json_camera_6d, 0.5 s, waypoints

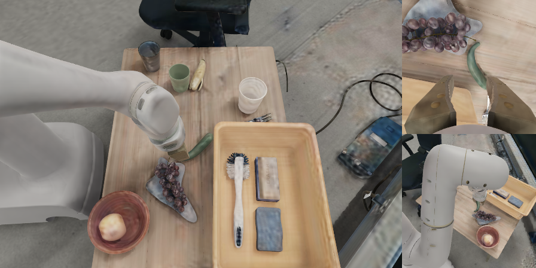R -53 38 738, 20 35 91, -27 -88 40, 67. Camera 784, 1 -46 -89
{"arm": {"position": [-0.053, 0.038, 0.738], "rotation": [-0.941, 0.328, 0.079, -0.271, -0.876, 0.399], "gripper": 0.067}}

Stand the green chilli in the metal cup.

{"arm": {"position": [-0.040, 0.050, 0.791], "rotation": [-0.771, 0.637, -0.024, -0.601, -0.713, 0.361], "gripper": 0.066}}
